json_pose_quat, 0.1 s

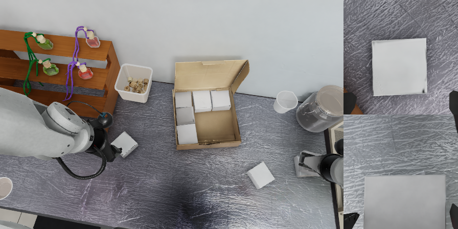R 353 -394 69, 38 -5 -92, -13 -99 0, 75. L 301 225 105, 25 -18 -95, -59 -81 0, 75. Camera 106 9 815, 40 7 -91, 17 -99 0
{"right": {"position": [0.353, -0.394, 0.069], "rotation": [0.012, 0.979, -0.066, 0.193], "gripper": 0.075}, "left": {"position": [0.301, 0.225, 0.105], "rotation": [0.049, 0.940, -0.305, 0.147], "gripper": 0.075}}

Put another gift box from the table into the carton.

{"right": {"position": [0.352, -0.395, 0.057], "rotation": [0.012, 0.979, -0.067, 0.192], "gripper": 0.076}}
